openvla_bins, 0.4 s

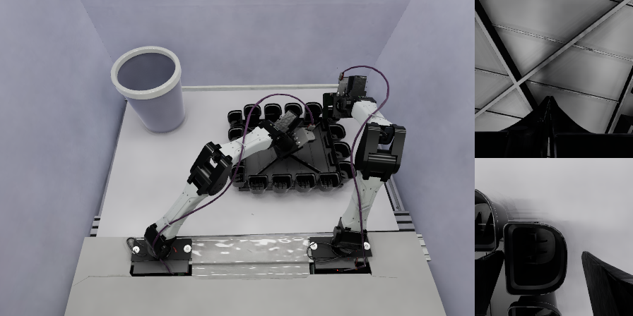R 410 -188 1104, -2 -20 98, 100 -4 1, 86. L 201 -9 1052, 54 27 80, 28 84 -47, 0. Camera 960, -1 -49 -87

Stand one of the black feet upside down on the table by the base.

128 128 128 128 128 128 255 129 128 127 129 128 128 0
